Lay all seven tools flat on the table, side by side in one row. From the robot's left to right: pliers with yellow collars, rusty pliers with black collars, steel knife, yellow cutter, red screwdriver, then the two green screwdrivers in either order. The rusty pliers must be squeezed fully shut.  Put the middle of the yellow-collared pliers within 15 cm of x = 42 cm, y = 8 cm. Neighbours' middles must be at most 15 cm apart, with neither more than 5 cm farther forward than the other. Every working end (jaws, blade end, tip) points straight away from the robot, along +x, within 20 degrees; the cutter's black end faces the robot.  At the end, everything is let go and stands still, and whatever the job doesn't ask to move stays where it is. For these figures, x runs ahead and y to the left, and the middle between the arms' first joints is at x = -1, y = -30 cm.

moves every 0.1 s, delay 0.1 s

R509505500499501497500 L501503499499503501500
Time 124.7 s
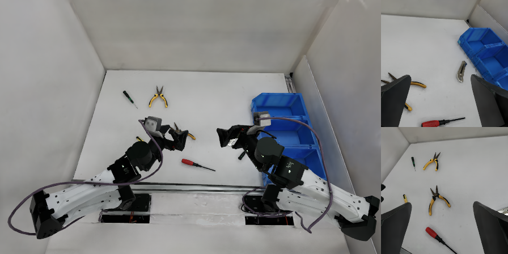C561 R540670350462512592589532533089 L492677353549502587581464455089

R517509501499501494500 L502505499497506503500
R541520501496503486500 L505512496494514508500
R562529503494505479500 L508518495490521512500
R577535501491507473500 L512521491488530516493
R578542498488506470500 L517524486486538518493
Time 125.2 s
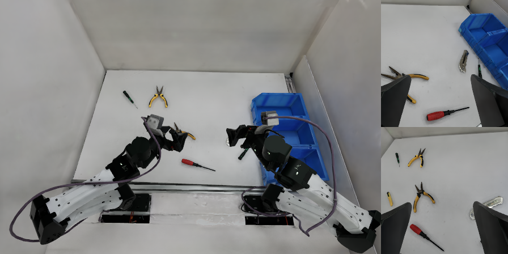C561 R558674352474519595595522522089 L492683353558514580579467448088

R556541495487501473500 L521532480486543522492
R534536493488496478500 L522539476486546524500
R510522492492492487500 L521541472489547525494
R498512494496491492500 L518541473491546525500
R496505497499493496500 L514538475495544524494
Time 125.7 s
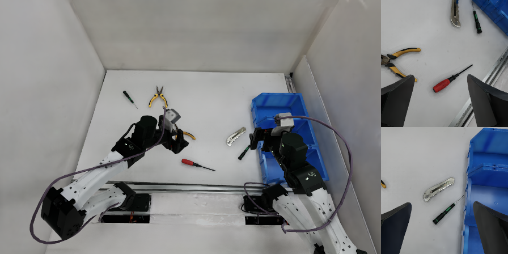C561 R575684351486535593599502514089 L497698351576547545561474425078

R498502499500496497500 L512538479497543524500
L509539481500541525494
L508540481501540526500
L508538480503540526494
L506536483505539526500
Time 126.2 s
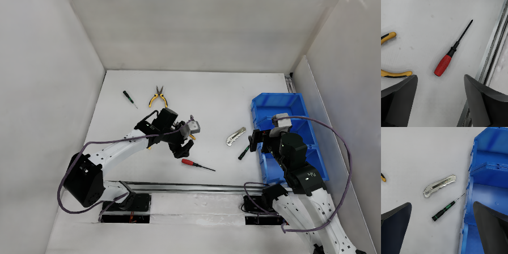C561 R574686350483537591598500518089 L503717345565576502522484404069

L502534487508537527494
L500532490510535527500
L498526492511531525495
L497522494512528523500
L495515497510521518500
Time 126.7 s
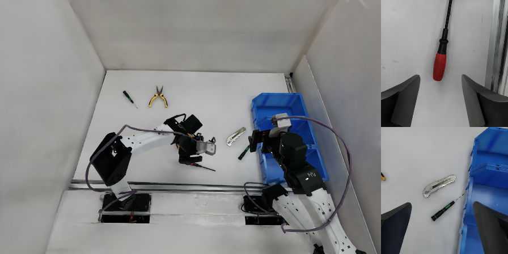C561 R574686350483537591598499519089 L506730340536592488483494402061

L494509500508516514500
L494503502505509509500
L495499503503505505500
L495497502502503503500
L496497501501502502500
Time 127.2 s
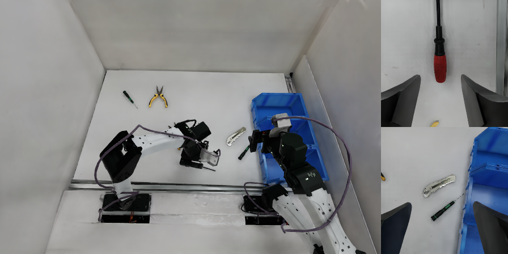C561 R574686350483537591598499519089 L505733339526596491471499404061

L497497500
L497497499
L498497499
L498497499
L498497499
L497497499
L498497499
L498497499
L498497499
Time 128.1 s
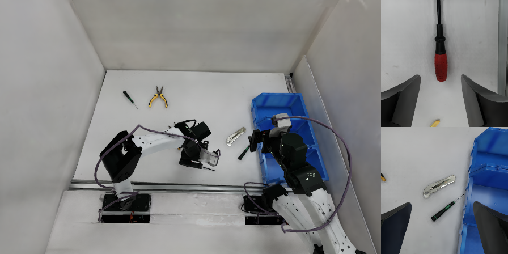C561 R574685350483536592598499519089 L505733340525597492470499405061

L499497499
L499497500
L498497499
L498497500
L498497499
L499497499
L499497499
L498497500
L498497500
L498497500
L499497499
L499497499
L499497499
L499497500
L499497500
L501500500
L503503500
L504505501500499501500
L503505501
L504506501
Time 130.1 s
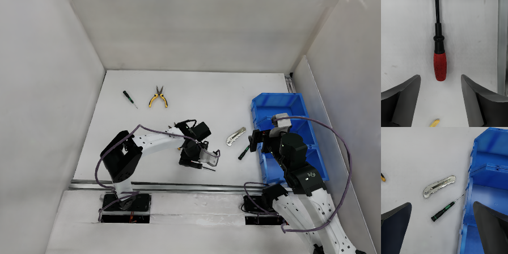C561 R574685350483536592598499519089 L504734339523597491470498405061

L505506502
L505508502
L503511501
L502511500
L500513499
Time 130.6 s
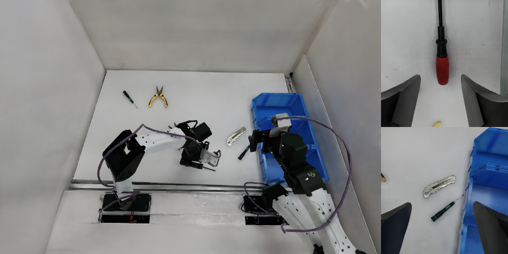C561 R574685350483536592598499519089 L506735340524597492470500405061

L499515497
L498517497
L498517497
L498515497
L498514497
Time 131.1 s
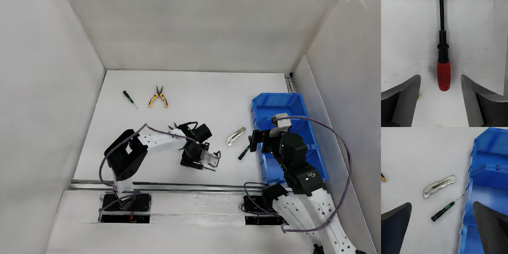C561 R574685350483536592598499519089 L506739340524597492470499405061

L498514497
L498515497
L498517497
L498515497
L496514496
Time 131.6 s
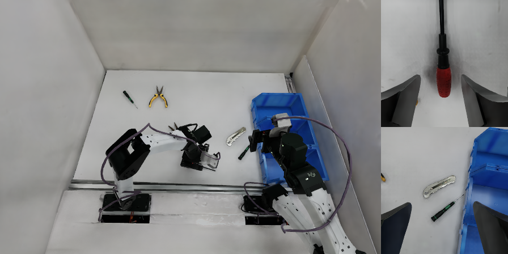C561 R574685350483536592598499519089 L506742340524597492470499405061

L494513495
L492513494
L492512494
L493511494
L500500500500500500500
